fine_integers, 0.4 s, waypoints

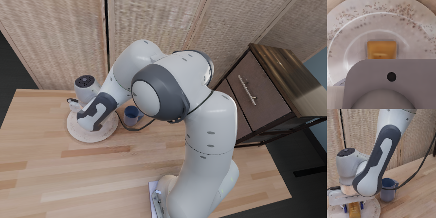R 405 364 32, 0 0 -100, -32 -95 0, 65. Camera -1 251 804, 49 -30 -82, -16 -95 26
40545,36381,3174,31000,-5091,51,6535

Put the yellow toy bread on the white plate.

40427,36283,9994,30995,-5164,-9,6630
